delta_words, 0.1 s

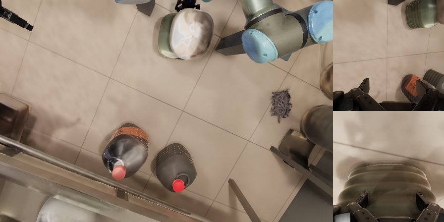R 183 1415 293, -13 80 -58, 98 0 -22, 87. L -523 894 150, 29 89 -34, 83 -42 -38, 87. Camera 1531, 4 97 -22, 100 -5 0

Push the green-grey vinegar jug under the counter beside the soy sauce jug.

R right 4 down 2 tipaway 0 open 1 L right 0 open 1
